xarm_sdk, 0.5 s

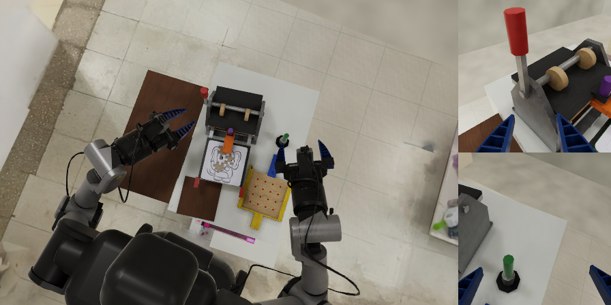R 510 -225 167, 79 33 -52, 46 -87 15, 102. L 454 126 162, 82 -48 -30, -51 -86 0, 40. Camera 228 -119 1245, 16 8 -98, 41 -91 0
right.set_servo_cartesian([509.5, -225.3, 167.4, 163.4, -57.3, 41.9])
right.set_gripper_position(850)
left.set_servo_cartesian([453.7, 125.8, 162.0, -179.2, -72.6, -31.3])
left.set_gripper_position(331)

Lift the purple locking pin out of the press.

right.set_servo_cartesian([488.1, -232.4, 157.1, 164.2, -41.8, 56.3])
left.set_servo_cartesian([444.4, 67.5, 148.8, -178.6, -70.9, -51.1])
left.set_gripper_position(330)
